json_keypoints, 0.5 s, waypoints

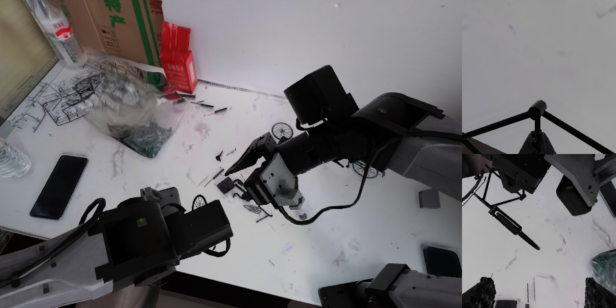R 228 -140 192, -7 77 -64, 69 50 53, 54. L 169 -8 66, 23 0 -97, 14 -99 3, 2. Camera 78 -73 576, 48 -14 -87, -15 -99 7
{"right": {"points": [236.0, -232.5, 268.1, 202.7, -158.6, 172.3, 253.3, -122.0, 211.2]}, "left": {"points": [141.7, -8.5, 183.1, 170.2, -18.8, 66.5, 167.1, 2.7, 65.9]}}

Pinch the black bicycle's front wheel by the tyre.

{"right": {"points": [235.1, -232.5, 266.0, 198.6, -159.3, 170.8, 250.3, -122.1, 208.2]}, "left": {"points": [144.0, -13.8, 154.0, 175.5, -0.7, 38.5, 163.6, 15.4, 38.8]}}
